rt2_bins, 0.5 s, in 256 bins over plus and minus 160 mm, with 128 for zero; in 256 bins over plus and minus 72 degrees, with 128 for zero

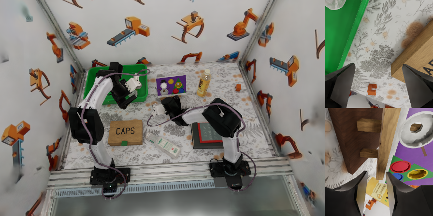R 413 -65 61, 87 7 -48, 47 13 87, 31. L 368 243 135, 21 -18 -96, -86 -49 -10, 81. Camera -193 27 950, 52 -1 -85, -5 -100 -2

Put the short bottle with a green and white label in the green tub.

0 128 128 128 128 128 128 169 128 128 128 128 128 128 38
